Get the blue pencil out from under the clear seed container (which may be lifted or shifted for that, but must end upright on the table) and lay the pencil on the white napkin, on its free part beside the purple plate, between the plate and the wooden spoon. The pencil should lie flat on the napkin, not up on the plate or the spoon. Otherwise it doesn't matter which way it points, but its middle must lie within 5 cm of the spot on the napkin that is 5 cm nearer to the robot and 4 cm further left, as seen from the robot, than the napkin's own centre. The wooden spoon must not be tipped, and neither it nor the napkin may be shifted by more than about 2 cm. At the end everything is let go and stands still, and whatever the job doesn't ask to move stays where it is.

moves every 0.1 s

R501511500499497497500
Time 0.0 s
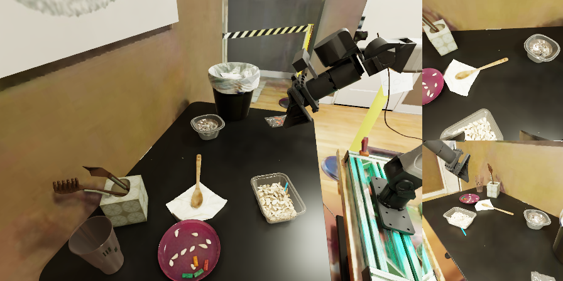C538 R552583382431565530539498592074

R501522501497493494500
R502536501496490491500
R503549500494487487500
R503562498493484484500
R504566496492483483500
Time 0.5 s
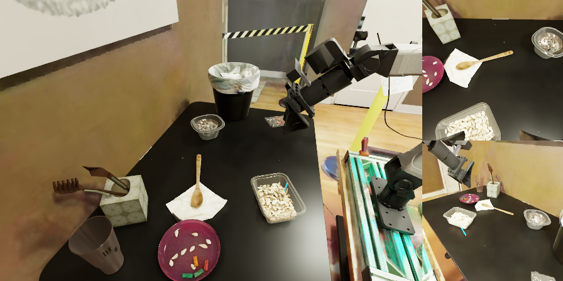C538 R552592383434572522529498596074

R505564496492483484494
R505560496492483485494
R504558496492482486500
R505559496492482486500
R506560495491482485500
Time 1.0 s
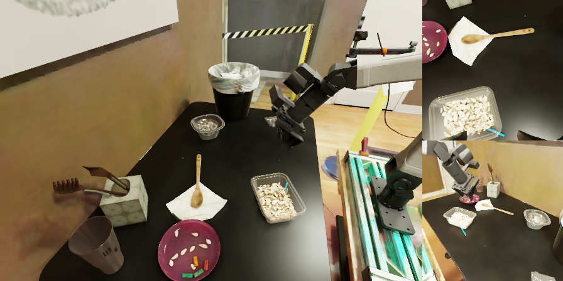C538 R552610384444583505512501599068

R508559494491483485500
R508545494493487489500
R509539494494489490496
R509535494494490491500
R509538494493490490500
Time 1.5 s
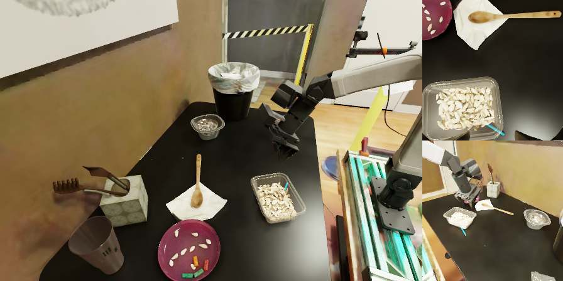C538 R553623384454589494498505600063

R510535495493492491500
R509529495494493492500
R508524495495494494500
R508523495495494494500
R507522495495495494500
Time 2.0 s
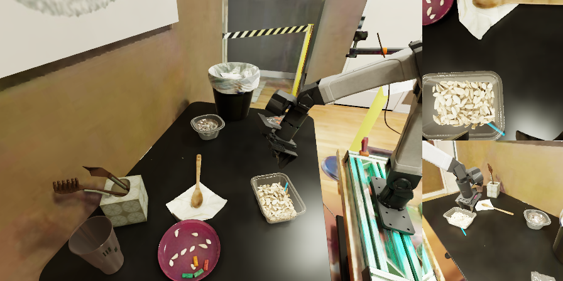C538 R554630384460591489492508599064

R507522496495495494500
R507521496495495494500
R507519496495496494500
R506515496496497495500
R505511496496498496500
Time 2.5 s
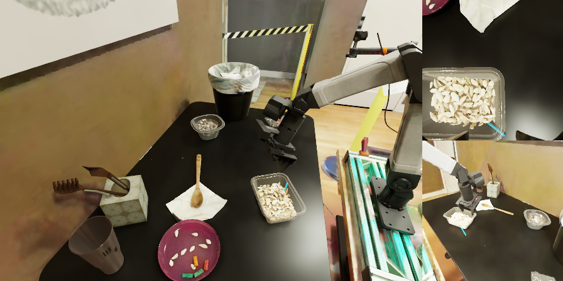C538 R554633384463592487489510599064

R505510496496498497500
R505510496496498497500
R506510496496499496500
R506510496496499496500
R505508496496499497500
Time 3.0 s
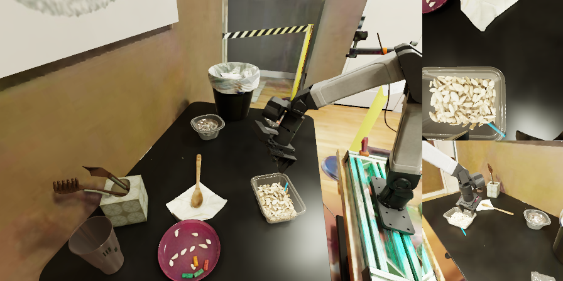C538 R554635384464592485488511599064

R505505497497499498500
R504502497
R504501497
R503501497
R503501498
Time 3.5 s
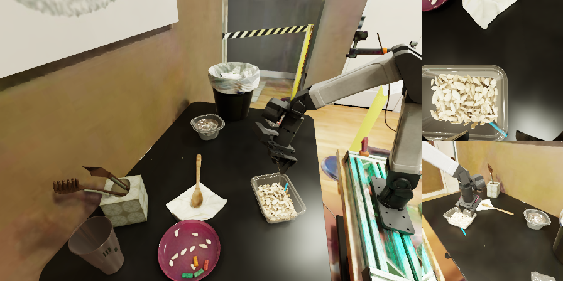C538 R555636383465592483487513598064

R502501499
hold
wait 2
R494507501499500498500
R488514503498501496500
R481520505498501496500
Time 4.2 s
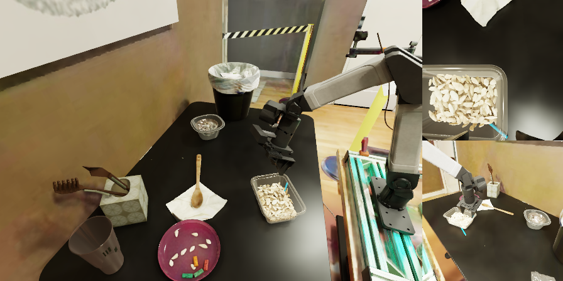C538 R554638384467593482488515598064

R478521505498501496500
R480520503499501497500
R482520502
R488520499
R490520500
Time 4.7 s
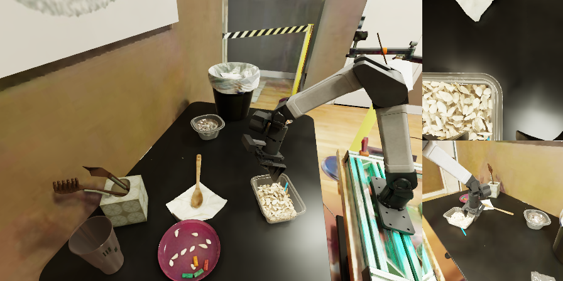C538 R551647385474594477489520597064

R489519500502502503490
R490520498502502503490
R493517497502501502460
R494512496502501502460
R494507498502501502460
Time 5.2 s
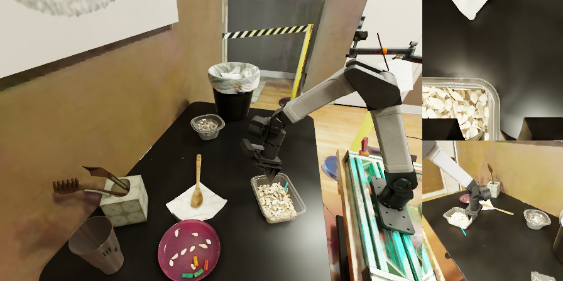C538 R550652385474594477489520597021

R493504498502501502479
R494504499502501502489
R494504499502501502489
R495504499502501502489
R495495500503501504490
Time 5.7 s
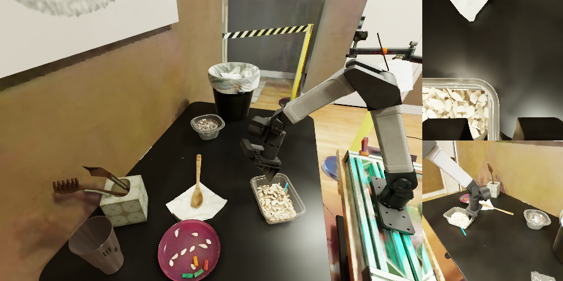C538 R549653384473594478490520597012

R495485500505500505490
R495477500506500506490
R495469501506500507490
R495471503505500506490
R495473505504501506490
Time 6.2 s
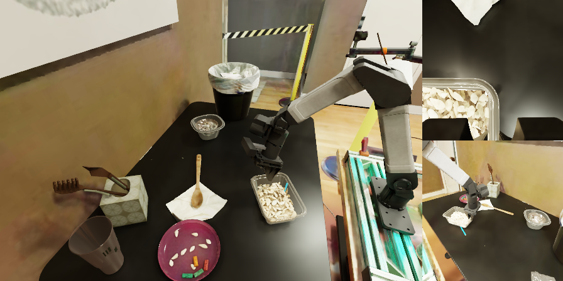C538 R549650384470594481488516598012

R496478504503501505490
R497481503502501504490
R498481502501501504490
R497481502501501504490
R497483502501501503490
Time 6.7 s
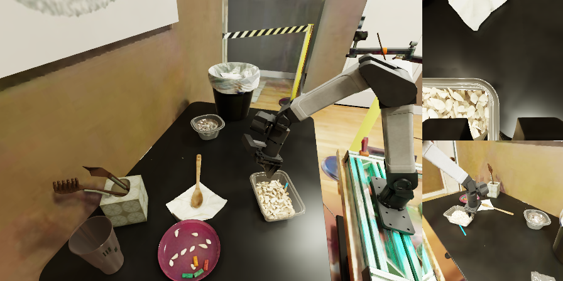C538 R548647384467593483488513598012

R500489500
R502496499
R503500499
R503500499
R503500499
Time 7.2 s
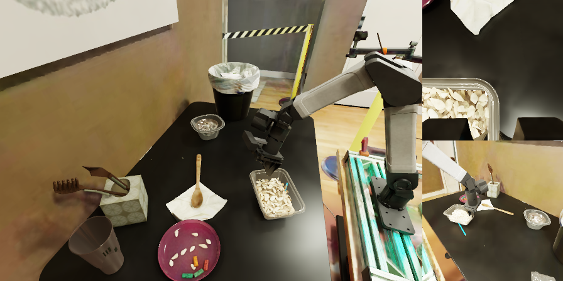C538 R547645384466593484488513599012

hold
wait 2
R497500500
R497500500
R497499501
R498500501
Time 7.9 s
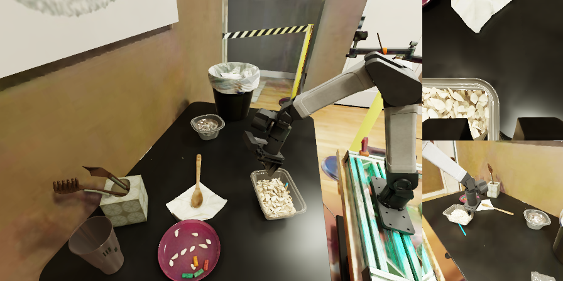C538 R548645384467593483489514598012

R498500501
hold
hold
R497501488
R495501477
R493501465
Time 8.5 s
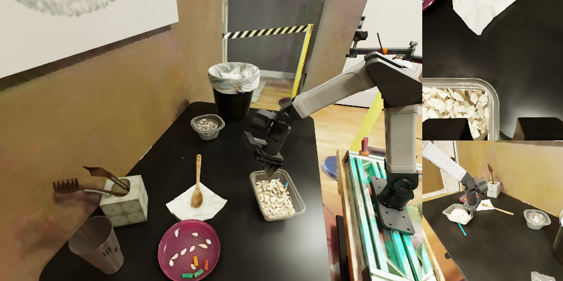C538 R547645381467593483489515598012

R493502457
R493501457
R492500461503502502490
R490499465504503503490
R490499465504503504490
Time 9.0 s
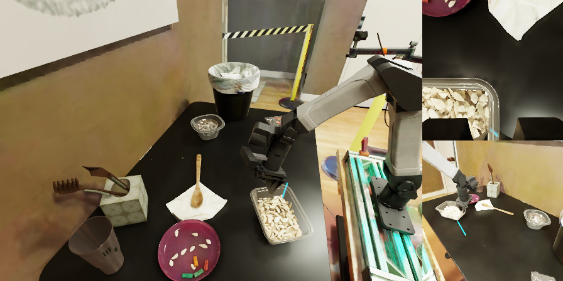C538 R545645363470593480486517598012

R490500465503503504490
R490500464503503504490
R489500465503504503490
R489500465504504504490
R490506471503504504490
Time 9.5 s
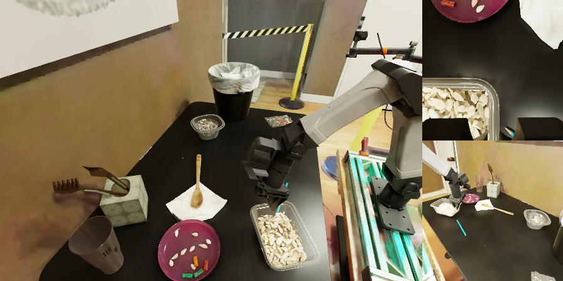C538 R542645346470593480486516598012

R490513476503504504490
R493520489503504504490
R496527497503503503490
R498529502503503501490
R500530503503502500490
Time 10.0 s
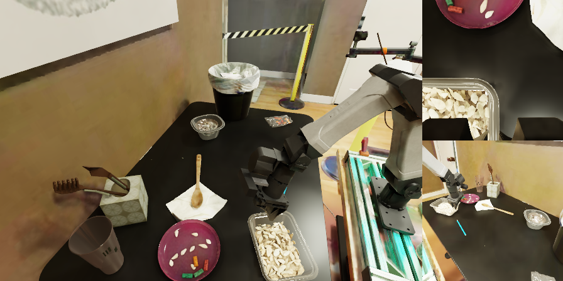C538 R540649341467593481488515598012

R500524503503501501490
R500518502503501501490
R500514502503500501525
R500514502502500501525
R501514502502500501523
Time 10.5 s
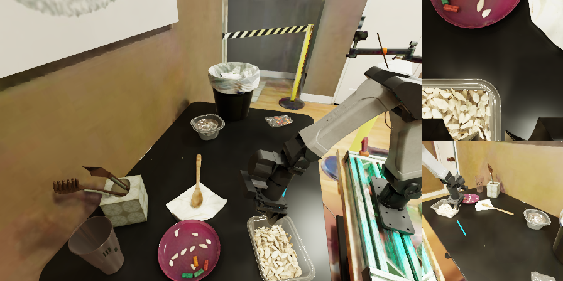C538 R539651342466592482488515598036

R503514502
R505514502
R506511502502500498500
R503506502
R501502502
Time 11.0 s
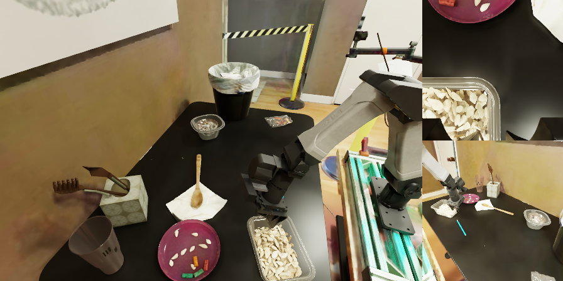C538 R540654342466592482489515598036

R500489502
R501478503
R502466506501498500500
R503454509501497500500
R506454519501490503500
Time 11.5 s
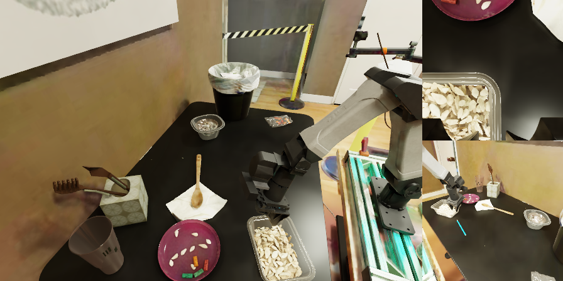C538 R541650342467593483487514598036

R511462527501484506500
R521475535501479505500
R530486536500475503500
R535493532500472502500
R534494529499470503500
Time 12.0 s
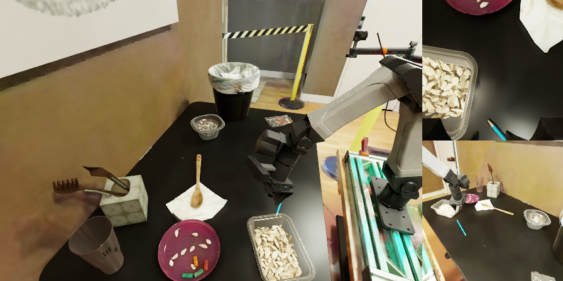C538 R547646357466592478466510594036

R531494528499469505500
R529494528499469506500
R528497528499469507500
R528499526498469507500
R528503525498470507500
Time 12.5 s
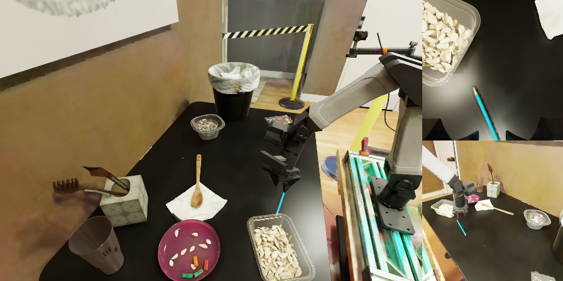C538 R555648370469590470442506581036

R527505522498471506500
R522506512497477503500
R521508507496479502495
R518506506496482502495
R516504507496484502500
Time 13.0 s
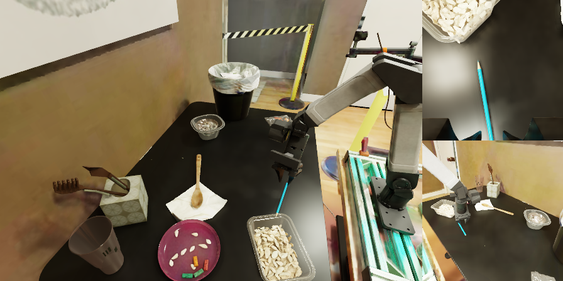C538 R562652379473589464422501562030

R515502508496486502500
R510499504496489501500
R507497503497491502500
R504495504497492502500
R503495506497493503500
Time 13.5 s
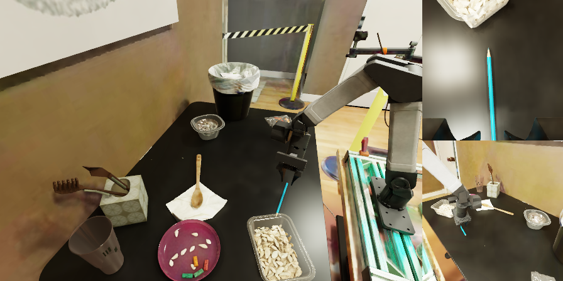C538 R566654382476589461415501553031

R504496507497494502500
R505496507497494502500
R504496505497495502500
R502494504497496502500
R501493501497497501500
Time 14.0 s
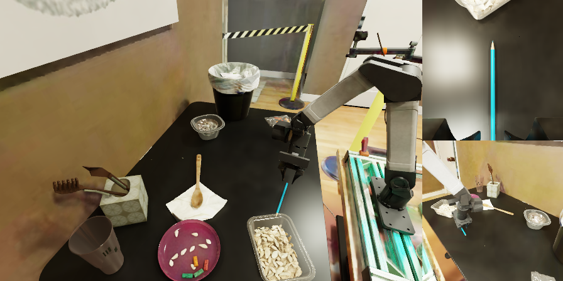C538 R567655384477589459412500548031

R500493500497498501500
R499493500497499501500
R500493500497500501500
R500494500497500501500
R501496499
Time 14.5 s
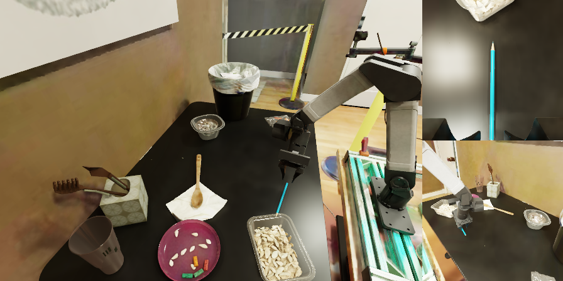C538 R567654384477588458412500547031

R500497498
R500499499
hold
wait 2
R498507500
R497515498501501500500
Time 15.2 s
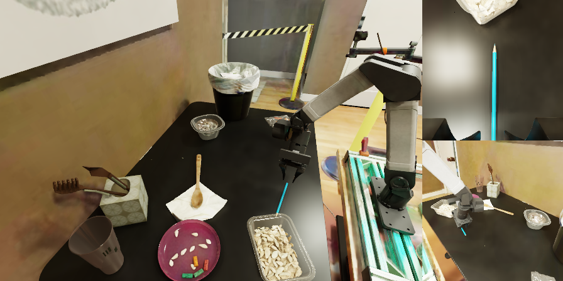C538 R568654384478587456412501547031

R497521497501502500495
R496525497501502500495
R497523497
R497521497
R496518497
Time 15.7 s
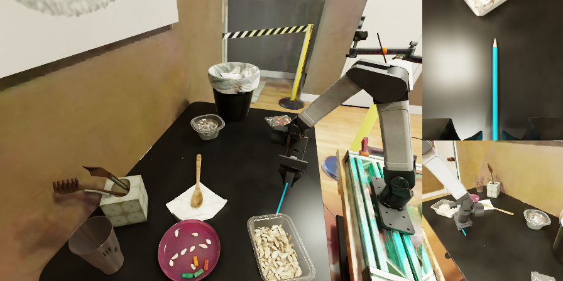C538 R568661383478587455412503548026

R496516497
R497513497
R498509497
R499507496
R499506496
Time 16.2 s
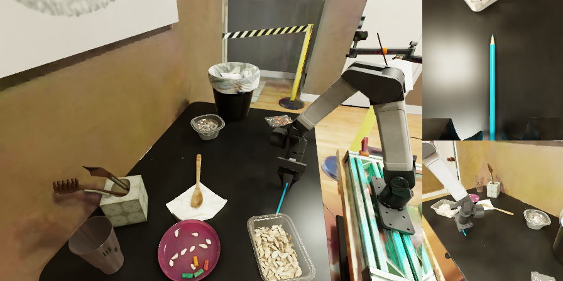C538 R567663384477587456412501548026

R500506495
R500506495501501500492
R500505496500501500492
R500503497
R503503496
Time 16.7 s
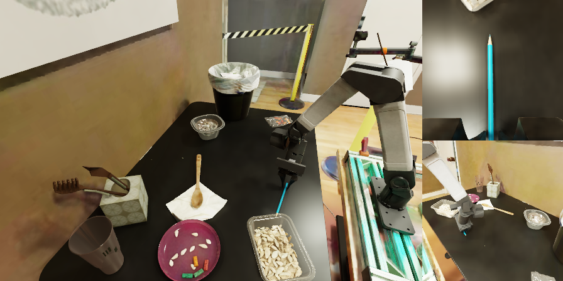C538 R567664384476587457413500549017

R502503496
R502503497
R502503496
R502503496500499500483
R502503497500499500483
R505503495499499498494
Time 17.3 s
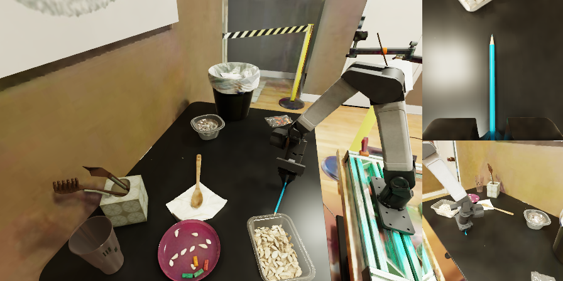C538 R566664384475587458413499549004

R505503495
R505503495
R505503495
R504490495
R503478495
R498465494499500498496
R492452495500501500496
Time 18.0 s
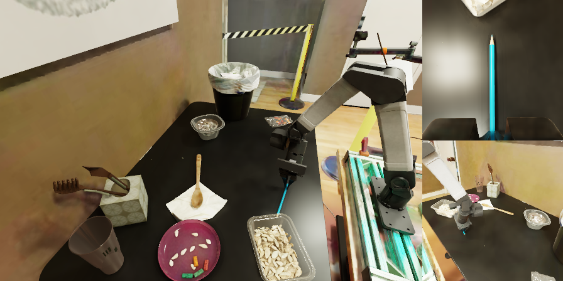C538 R567662381478587455412503548004

R477450498502506501496
R463453500503511503496
R455465497502515502496
R454473495501518501496
R452478495501520502496
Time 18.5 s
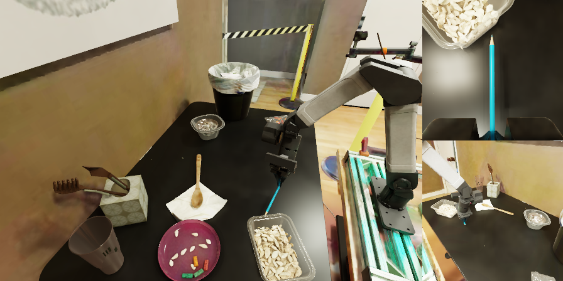C538 R556652376476587458418504557004

R447481498502521503496
R444485500502521503496
R444488502503521503496
R444490502503521503496
R445490502504521503496
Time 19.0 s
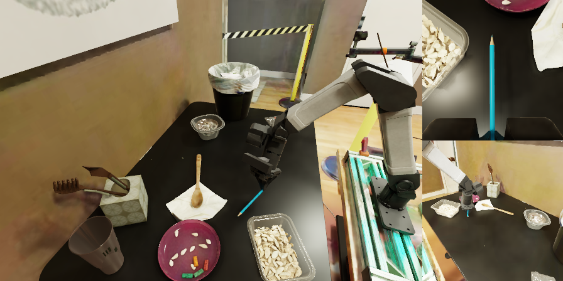C538 R540650371469587463429505570004

R444490502504521503496
R444490503504520503496
R444491503504520503496
R444492502504520503496
R445494501503519503496
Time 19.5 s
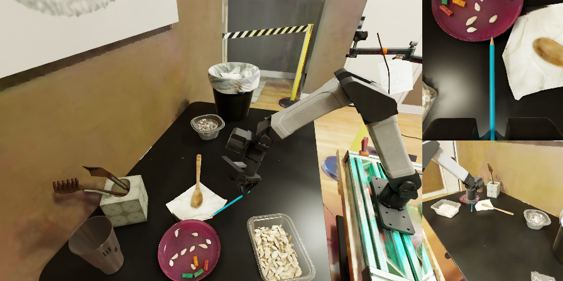C538 R521651366462588471445504584004

R447494500503518503496
R461493504503515503496
R465492506503514503496
R468492506503513503496
R466493506503511503496
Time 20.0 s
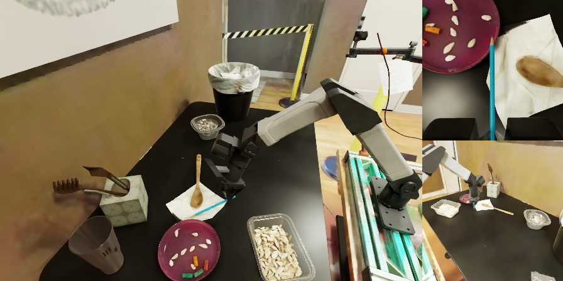C538 R508653363458588478458503590004

R472493505503509502496
R477493504503508502496
R481492505502508501496
R484493506502507501496
R485493506502506501496
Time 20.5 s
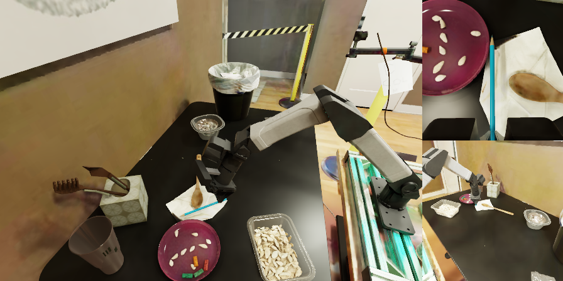C538 R500653362455587481463501593004

R487493506502506500496
R487493505502505500496
R487493504502505500496
R491493505502505499496
R495493506502504499496
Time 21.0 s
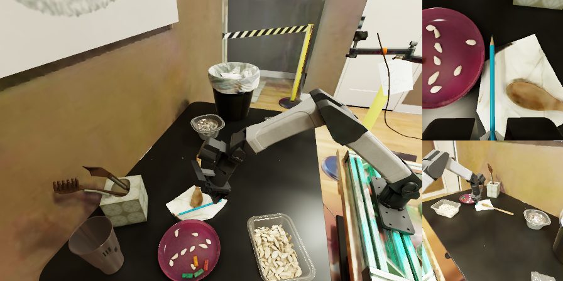C538 R496654361454587483466501594004

R498493507502503499496
R499493507502503499496
R499493507502503499496
R499493507502503499496
R498493506
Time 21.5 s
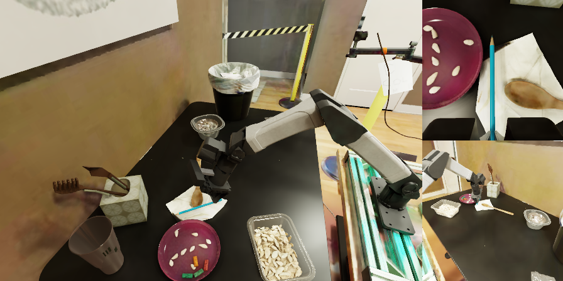C538 R497653361454587484468501595004

R498495505
R500498504
R501500502
R501500502
hold
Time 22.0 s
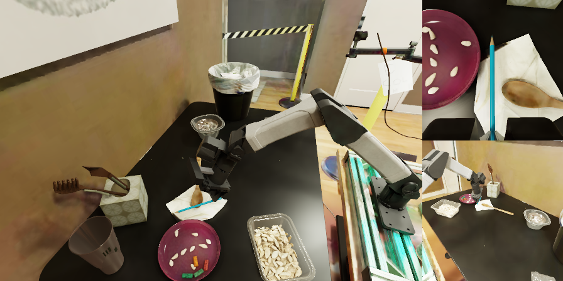C538 R496652362454588486469500595004

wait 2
R498507503499497501496
R497515505499495502496
R497520503499495502496
R497521503499495503496
R494516502499496505496
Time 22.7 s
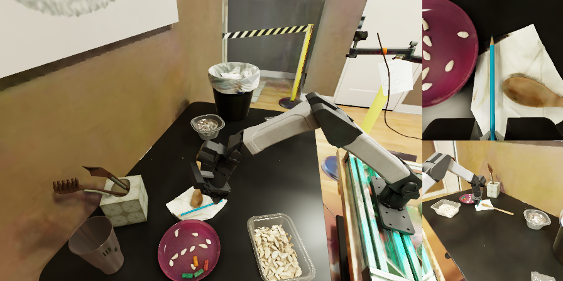C538 R497657363457589485468500595004

R493513500499496505496
R494511499499497505496
R496510499499497504496
R498508499499497503516
R498507499499497503516
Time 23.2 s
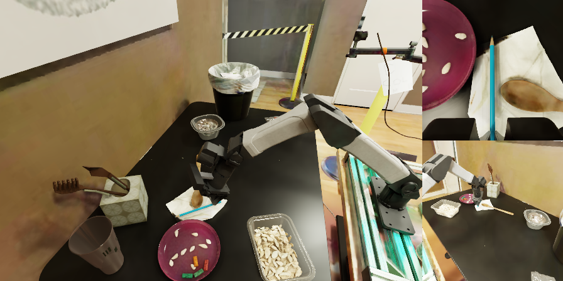C538 R496659363455588485468500595014

R499507499499497503515
R499507499499497502500
R500505499499497502500
R498502500
hold
